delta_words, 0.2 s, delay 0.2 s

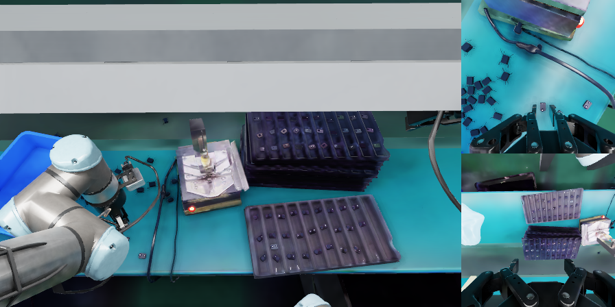R 318 334 300, 1 89 46, -100 1 1, 88. L -282 728 313, 0 100 0, 51 0 -86, 29. Camera 758, 0 81 59, 100 0 0

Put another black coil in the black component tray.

L right 1 down 14 tipaway 0 open 1
